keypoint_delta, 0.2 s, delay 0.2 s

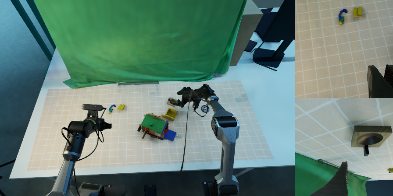R 168 959 639, -62 72 30, -43 1 -90, 78. L -235 774 384, 6 84 54, 99 0 -12, 15. Camera 1027, -2 83 56, 100 2 0

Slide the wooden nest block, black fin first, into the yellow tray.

R492510503504497508495495502 L500500500504500499496500501
